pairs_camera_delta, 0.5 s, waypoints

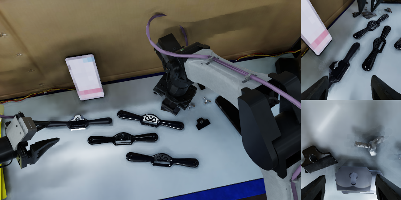R 65 -4 789, -10 37 93, 83 54 -13, 57. L -261 84 652, 74 -28 61, 57 74 -35, 49. Camera 739, 0 -42 -91

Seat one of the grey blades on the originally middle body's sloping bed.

R: position x=+1 y=+6 z=+7 rotation rx=-0.2 ry=+0.1 rz=+0.0 grip=+1 | L: position x=+0 y=+0 z=+0 rotation rx=+0.0 ry=+0.0 rz=+0.1 grip=+1
